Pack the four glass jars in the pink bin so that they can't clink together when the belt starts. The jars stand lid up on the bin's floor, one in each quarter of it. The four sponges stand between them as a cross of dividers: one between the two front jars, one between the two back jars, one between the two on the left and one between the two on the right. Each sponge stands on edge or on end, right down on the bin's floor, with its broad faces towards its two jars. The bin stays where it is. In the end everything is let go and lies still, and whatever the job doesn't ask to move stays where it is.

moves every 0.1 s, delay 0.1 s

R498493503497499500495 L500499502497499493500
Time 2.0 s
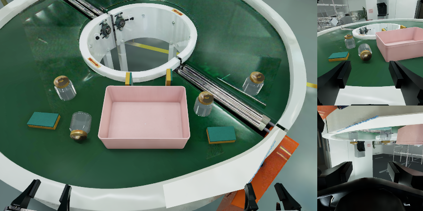C554 R579657299498517599400499499071 L434651296512509599401493512071

R496486505494498500495 L500498504493498486500
R492472513491497500492 L500497508488496473500
R488451520491496500492 L499492512486493462500
R485438531492496499492 L499484516487489454500
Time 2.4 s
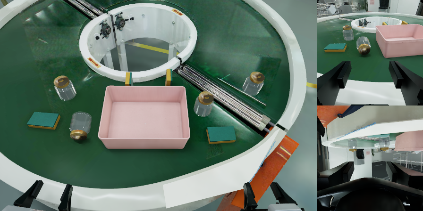C554 R577658301496529596400498497063 L434655297511520597401508510071

R483437539492496499492 L499476520489487452500
R481442547492496499492 L499475523490484451500
R479445552493497499492 L498476525490483451500
R477449558495498499495 L498478527490480451500
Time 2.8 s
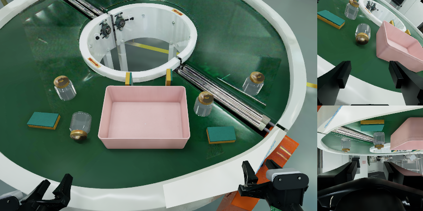C554 R571642314491544589400498491050 L434656302511538592420559485071

R476452561496498498500 L498480529490479451500
R474455564497499498500 L497482530491477452500
R472458565499499498500 L497484531491476453500
R471461566500499499500 L497485532491475453500
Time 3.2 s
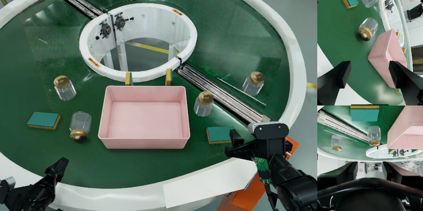C554 R561636334490554583401500488049 L434657309511549586464583457071

R470462566502500499500 L497486533492474453500
R469463565503500499500 L497487533492473453500
R468464564504501500500 L498488533492473453500
R468465563506501500500 L498488534492472454500
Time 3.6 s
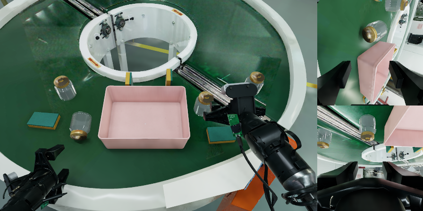C554 R552635354490559580401501487049 L434658316513556582513581442071

R467465562507501500500 L498489534492471454500
R467465560509502501500 L499491533492470454500
R467463558511502501500 L499490533493470453500
R467461555513503502500 L500490533493469453500
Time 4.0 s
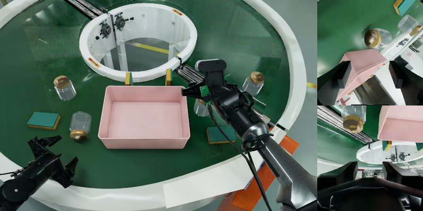C554 R538640376491561579401502488049 L434661325515563577564553444071

R468458553514504503500 L500489533494469453500
R470455549516505504500 L501488533494469453500
R471451546517505505500 L501487532495469453500
R478446536518505506500 L502485529496473458500
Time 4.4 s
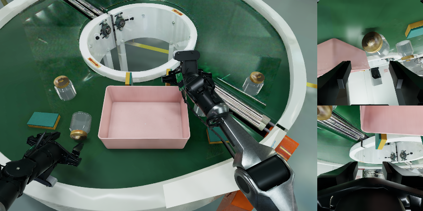C554 R523650399493558581400501490049 L433665335517565574596505474071

R484440527519505506500 L504483526498477462500
R493432515518505506500 L505481520500483471500
R499425508518505506500 L506479516502487477500
R505419500516504505500 L507477511503493484500
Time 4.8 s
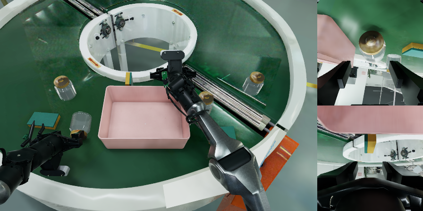C554 R516657408494554584400499493049 L432667341517565574598478496071

R509416495515503504500 L507476508505496489500
R511414493514502503500 L507476506505499492500
R511414492514502503500 L508476505506500493500
R511414492514502503500 L508476505506500494500
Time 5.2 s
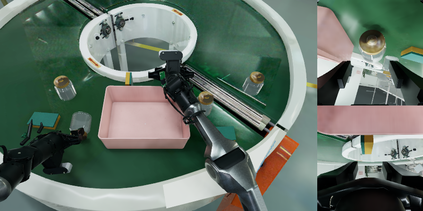C554 R515657409494553585400498494049 L432667342517565574596473502071

R511416491514502503500 L508476504506501494500
R510421491513502503500 L507478503505501495500
R508432492511501503500 L505483502504501497500
R506450493508501503500 L503490501
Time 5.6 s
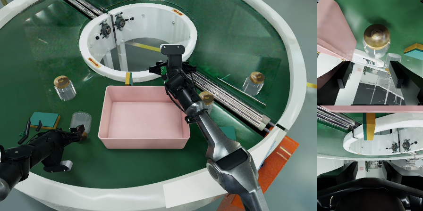C554 R516646409495547588400499495049 L433663343520561576595469500071

R504471496504500502500 L501496500
R502488498
hold
R501503501
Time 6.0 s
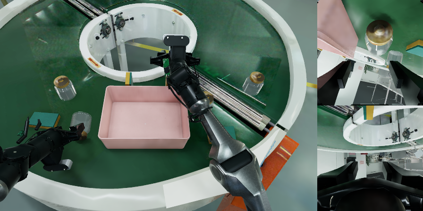C554 R517635408495542591400497496049 L433661343521560577595468500071

R500502501
R500502501
hold
R499502500
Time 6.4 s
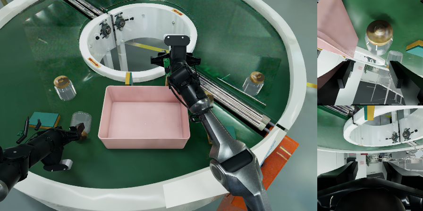C554 R517635408494542591400496496049 L433661343521560577595468500071

R499502500
R499502500
R499502500
R499502500
R499516501498501499500
R498530501495502499500
R498552502492504498500
R496567502489505497500
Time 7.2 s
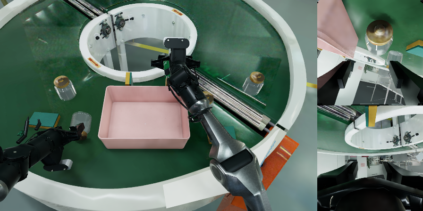C554 R518641408496545589400497497049 L433661343521560577595468500071

R495572503489504497500
R495569504490504496500
R498552505494503497500
R499535506497502498500
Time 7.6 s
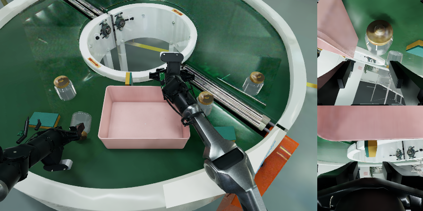C554 R517662409501554584400499501049 L433661343521560577595468500071

R499519506
R498509506
R499506504501500500495
R501506501500500499495
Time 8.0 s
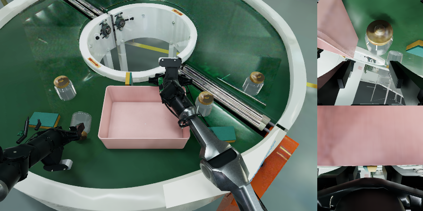C554 R516668411502555584400500502048 L433661343521560577595468500071

R501506500499501499492
R501506499499501499492
R502505499498501499492
R502505499498501499492
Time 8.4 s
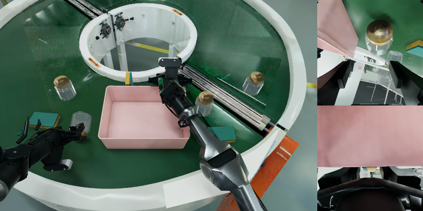C554 R516668411501554584400500501037 L433661343521560577595468500071

R502505499498501499492
R501505498499501500492
R499496499500500501492
R497487499501499502492
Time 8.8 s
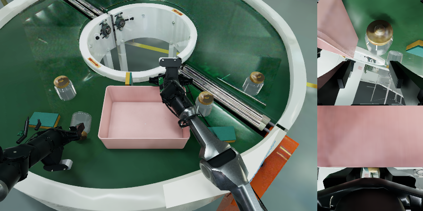C554 R517668411502555584400501502027 L433661343521560577595468500071

R496467498504497502492
R497449498507495502492
R498427498512494503492
R499409498517493504492
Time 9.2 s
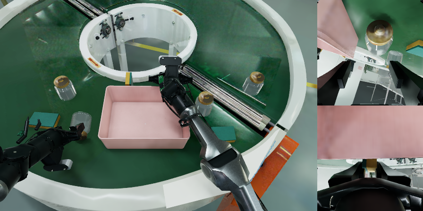C554 R516661411499553585400499499016 L433661343521560577595468500071

R495414493516494504493
R490428488513495503494
R479453474505497501495
R468471461499498499495
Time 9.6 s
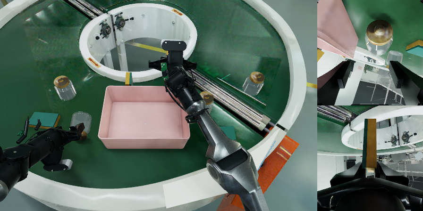C554 R514641409494543590400495495014 L433661343521560577595468500071

R459485446494500498506
R454493436491501497500
R460496439492503497500
R469498446493503497500
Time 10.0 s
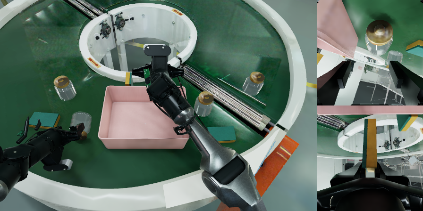C554 R498638389494552585400497495014 L433661343521560577595468500071

R484497462496504497500
R493496474498504497500
R500495487500503498500
R504494495501503498500
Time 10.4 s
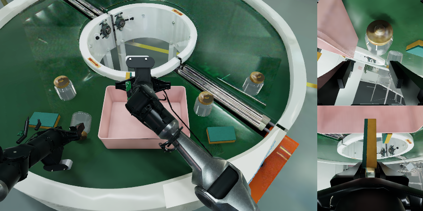C554 R492639378497557582400499497014 L433661343521560577595468500071

R505493500502502498500
R506493501503502498500
R504493502503501498500
R503494502503501498500
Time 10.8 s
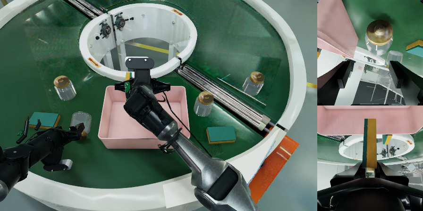C554 R493639377499556583400499499014 L433661343521560577595468500071

R502494501
R501495501
R501497500
R500498500
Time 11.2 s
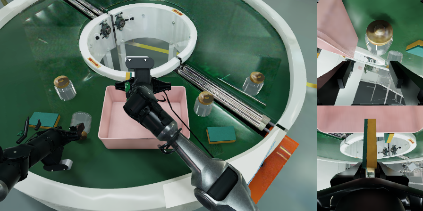C554 R493638378500555583400501499014 L433661343521560577595468500071

hold
hold
hold
R499510501 L494508494497499500500
R499520502 L487515487495499500500
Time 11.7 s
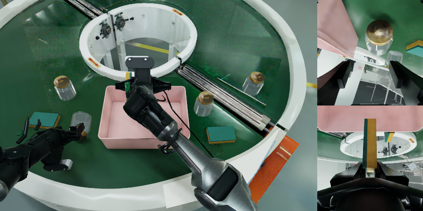C554 R494638378500555584400501499014 L433661343520560577595467500071

R500542502499501500500 L492529492492499501500
R500560501498501499500 L502541499489500502500
R501565501 L510545505489501502500
R502563501498502499500 L511544508490500502500
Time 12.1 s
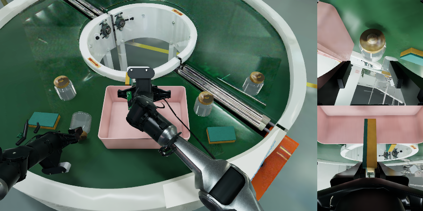C554 R494650378501555583400501500014 L432668342520565573594467504071

R502548501 L508532509494500502500
R502537501500501500500 L506522509497500502500
R501532501 L504514507
R502529500 L503511505
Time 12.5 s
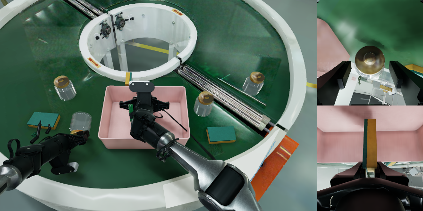C554 R493664378498554584400499499014 L433678345517571569595469508071

R504522500498502498500 L503507503
R506517500498502497500 L504505501
R508515500497503497500 L504503500
R509514500497503497500 L505503500
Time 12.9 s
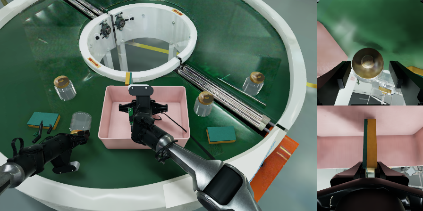C554 R492666378496554584400498497014 L433679345516571569595470509071

R510514500497504496500 L505503500499502501495
R510514500497504496500 L505503500499502501495
R510512500498503497524 L504502500499502501492
R508508500498503498524 L502502499499501500492
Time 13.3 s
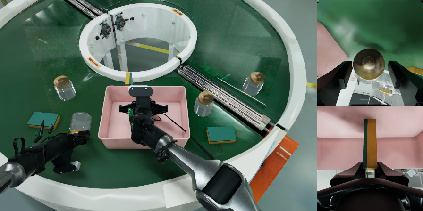C554 R492668378497554584400499498018 L433680345517571568595470508065

R506506499499502498515 L501501499499501500492
R504503500 L501500500500500500492
R500492498500500500500 L499491502502500500492
R498481496501499501500 L498482505504499500495
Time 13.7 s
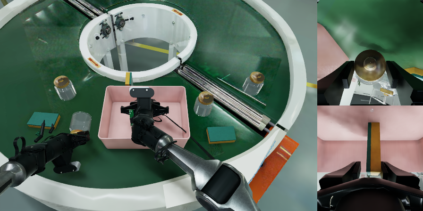C554 R494669378500556583400501500037 L434680345517571568595471507058

R497464492 L497463506508499499495
R496446488503498502500 L495445507512499499506
R503441490502497502533 L500431511517505501500
R510445492501497501533 L506427514519509503500
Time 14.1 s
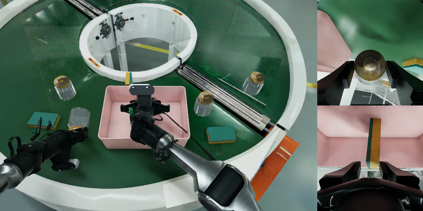C554 R495663375501556583400502500043 L434672347518567572595470505058

R531465500495496498520 L517432521520519512500
R550482508490495495500 L526437526521525520500
R567497513487494494500 L532444528521531528500
R573507514486493494500 L536452527521533532500
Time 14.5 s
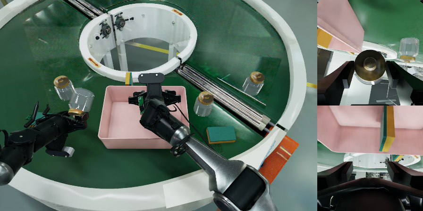C554 R509653376501565576400507496069 L441651355529554579596488474058

R573510512487491497500 L535460524520532534500
R569508512489490501500 L533463522521531535500
R568505513493490504500 L530463520523530536500
R568502514496491506500 L528463519524530536500
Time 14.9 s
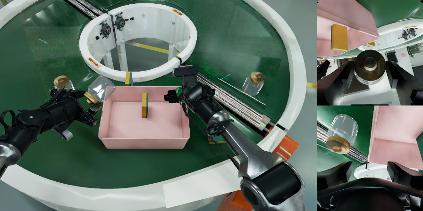C554 R537659378501578562401511488069 L453643362541553574574528439058

R560499513500492508500 L525463517526529536500
R552497512503494508500 L524463516527529536500
R535493512505496508500 L522464515528528537500
R522491512507498508500 L521464515528527537500
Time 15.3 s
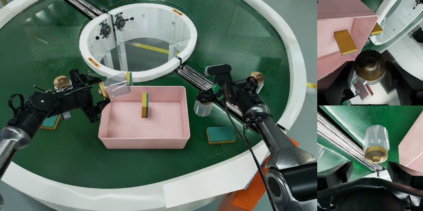C554 R557661378495582557402507482069 L462639366548556568534560427058

R506490511507499507500 L518464515529527537500
R497490511507500507500 L517463515530527536500
R491490511507500507500 L514463514531526536500
R491490511507501507500 L513462514532526536500
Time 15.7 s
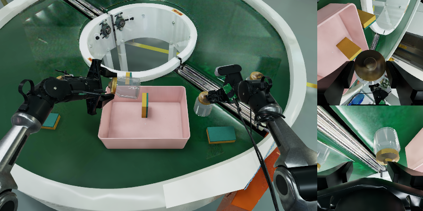C554 R563661379493582557402506479069 L470636370549562562473578443058

R492489511507501506500 L511462514532526537500
R492489510507502506500 L510461515532526537500
R493490509506501505500 L507460516532526538500
R495493506504501504500 L506459516533526538500
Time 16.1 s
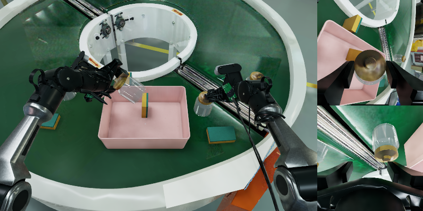C554 R562660381491579560402503480069 L474634373543568559427565478058

R497497504502500502500 L503458516533526538500
R499499502 L502457515532526539500
L500456515530523535500
L498456514528520530500
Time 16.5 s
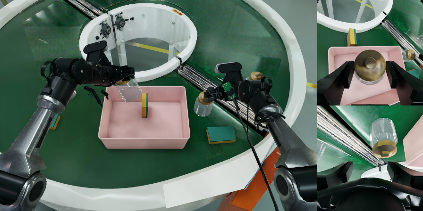C554 R561659381489578562402502481069 L476632376533574559406528518058

L497456512524514521500
L497457511521510515500
L498458509518505507500
L499458508517502502500
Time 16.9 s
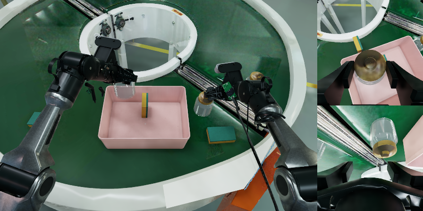C554 R561659382489578562402502480069 L476631377527575560406505535058

L499458507516501499500
L499458508515500498500
L499458508515500497500
L499458508515500497500
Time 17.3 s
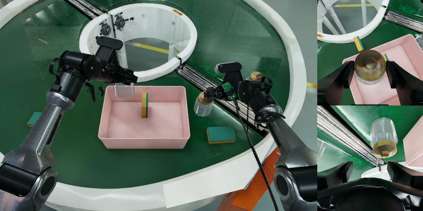C554 R561659382489578562402502480069 L476631377526575560407504535058

L499462507514500497500
L500467507512500497500
L500476506509500497500
L500488505506500498500
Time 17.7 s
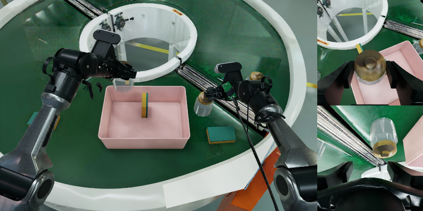C554 R561659382489578562402502480069 L476622378528568568407502536058

L500497504
L500502502
L499505501
L499504500
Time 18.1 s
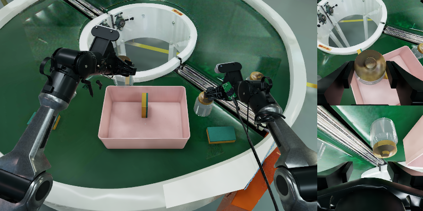C554 R561659382489578562402502480069 L476621379528566570407502537058

hold
hold
hold
R490505500 L502512502
R481510501 L504523505
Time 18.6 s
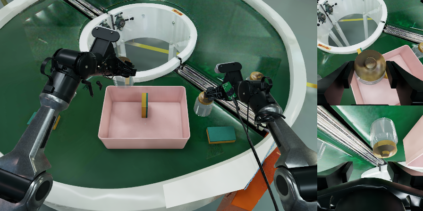C554 R561659382489578562402502480069 L476621379528566569407501537058

R475517502500499501500 L504543506
R473525502 L504556507
R480527502 L502567504
R487526503 L501572502500499500500
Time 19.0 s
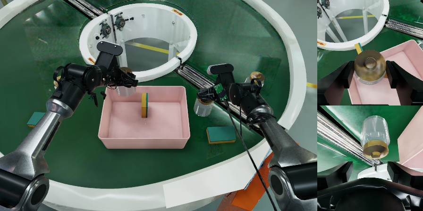C554 R554662383488577563402501479069 L476637380528567569407502536058

R493521503 L500564501
R496517502 L501555502
R497512500 L503541503
R497509499 L503534503
